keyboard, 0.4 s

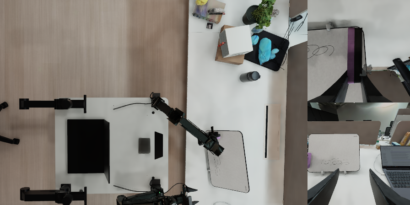R 288 1760 -636, 98 18 10, 10 1 -99, 71. L 425 1836 -273, 43 90 9, -7 -7 99, 25. Camera 1996, 1 100 -3, 100 -1 0

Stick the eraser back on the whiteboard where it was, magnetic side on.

L> d3 f3 j1 x25
